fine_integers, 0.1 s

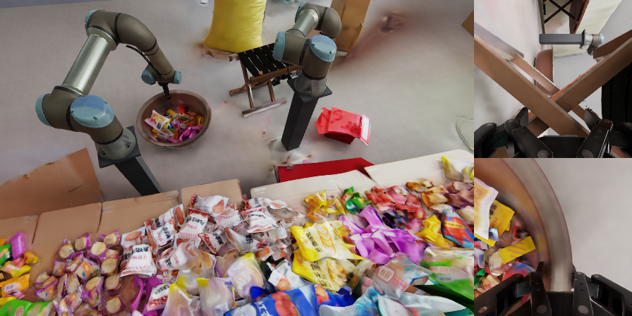R -624 -189 -374, 0 0 -100, -100 3 0, 41. L -487 518 -351, 3 -100 0, -1 0 100, 87. Camera 707 -215 833, -48 20 -86, 38 93 0
-62414,-18923,-37385,21857,-22545,-46,4143,-48657,51773,-35076,15728,183,324,8693

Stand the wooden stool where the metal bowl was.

-62409,-18928,-37391,21845,-22544,-60,13,-48699,51348,-35079,15726,180,323,8760
